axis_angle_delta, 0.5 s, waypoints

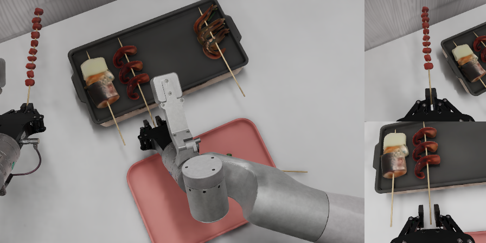R 421 73 75, 71 10 -70, 0 -99 -14, 17. L 509 277 148, 67 -25 -70, -35 -94 0, 3. Camera 153 123 913, 29 -12 -95, -38 -93 0

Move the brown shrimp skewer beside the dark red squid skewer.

right position: 0.5 -6.2 3.5; rotation: 0.30 -0.12 0.95 1.1; gripper: 2.5
left position: 0.0 0.0 0.0; rotation: -0.65 0.57 0.50 0.1; gripper: 0.0
